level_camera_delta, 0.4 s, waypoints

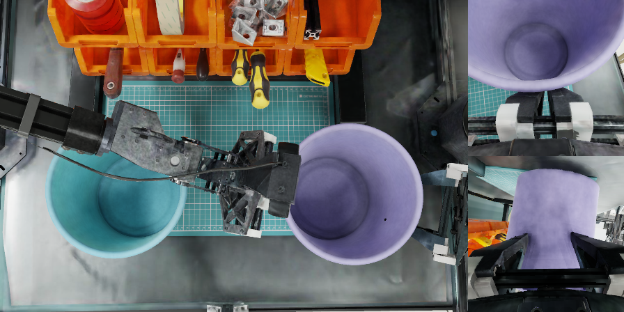R 283 665 44, -88 42 23, -16 19 -97, 61. L 90 659 58, 67 73 -13, -17 -2 -98, 0. Camera 782, 2 98 18, 100 -2 0

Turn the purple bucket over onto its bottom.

R501499501493498501499 L468422516499498491500
